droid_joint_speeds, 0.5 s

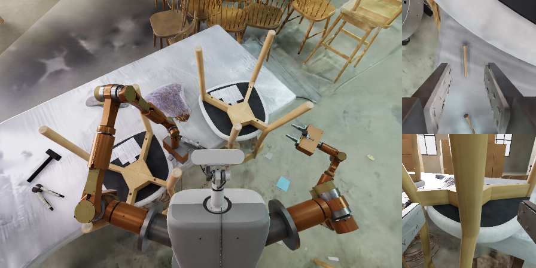R joints 134 -72 -37 -87 100 90 -78, 465 -460 177, 56 83 0, 83 -56 4, 68. L joints 121 -82 -106 -97 49 -28 -21, 345 205 68, -10 10 -99, 68 73 0, 22. Camera -92 41 1232, 46 1 -89, -1 -100 -2

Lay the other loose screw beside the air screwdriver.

[0.00, 0.00, 0.00, 0.00, 0.00, 0.00, 0.00, 0.19, 0.16, -0.06, 0.06, 0.09, 0.01, 0.12, -0.05, 0.73]
